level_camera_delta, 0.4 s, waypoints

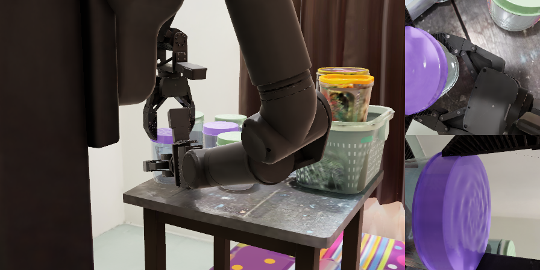R -88 368 1255, -30 26 92, 95 0 31, 81. L -81 299 1234, -1 100 0, -80 -1 -60, 89. Camera 405, 0 23 97, 100 0 0

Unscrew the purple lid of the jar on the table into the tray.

R501505500500500500480 L502490500500481499481
